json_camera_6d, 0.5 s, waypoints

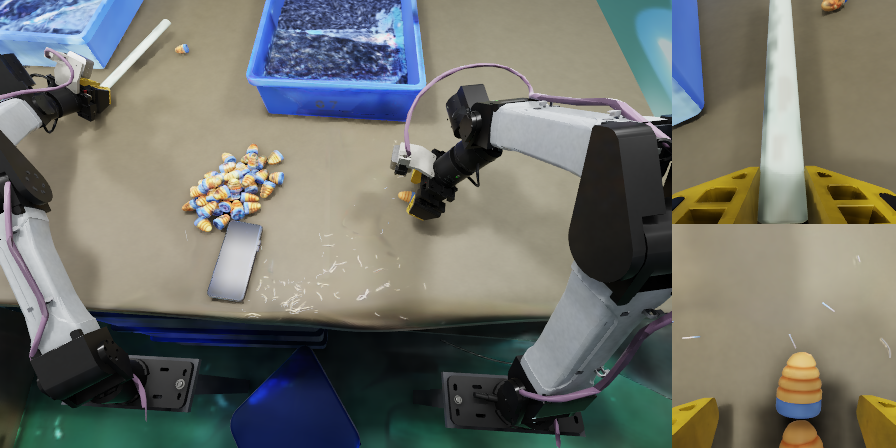R 160 -61 680, -43 36 83, 22 -85 48, 72. L -573 -328 813, 25 -57 78, 89 45 4, 21. Camera 617, -2 -45 -89
{"right": {"position": [0.160, -0.061, 0.680], "rotation": [-0.877, -0.387, -0.285, 0.219, -0.850, 0.479], "gripper": 0.072}, "left": {"position": [-0.573, -0.328, 0.813], "rotation": [0.373, -0.688, -0.623, 0.893, 0.448, 0.039], "gripper": 0.021}}

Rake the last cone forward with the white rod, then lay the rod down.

{"right": {"position": [0.156, -0.061, 0.695], "rotation": [-0.874, -0.385, -0.296, 0.232, -0.866, 0.443], "gripper": 0.072}, "left": {"position": [-0.583, -0.342, 0.815], "rotation": [0.405, -0.701, -0.587, 0.895, 0.434, 0.100], "gripper": 0.000}}
